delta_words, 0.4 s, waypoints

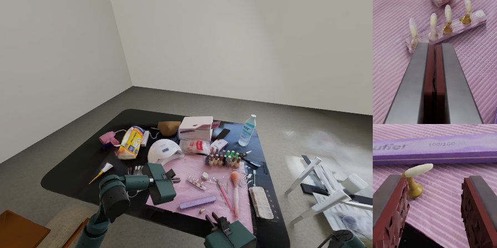R 102 612 176, -42 45 79, 91 20 37, 22. L -39 540 293, 64 66 40, 52 2 -86, 0. Base. Camera 654, 0 61 79, 100 0 0

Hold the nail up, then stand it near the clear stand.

R right 22 up 18 away 9 tipnear 18 cw 8 tipleft 9 L right 1 down 2 near 3 tipleft 1 B500500500
